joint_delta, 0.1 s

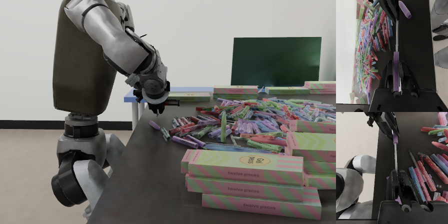R joints -52 -54 79 -35 47 28 6, 142 29 36, 0 76 -65, 100 -1 -1, 4. L joints 16 97 -49 -41 15 6 24, 139 132 34, 58 -55 -60, -72 1 -70, 11. Camera 231 -988 258, -6 97 -22, 100 6 -1

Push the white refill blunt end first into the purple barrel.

R495518497499514517484496 L500500500500500500500489
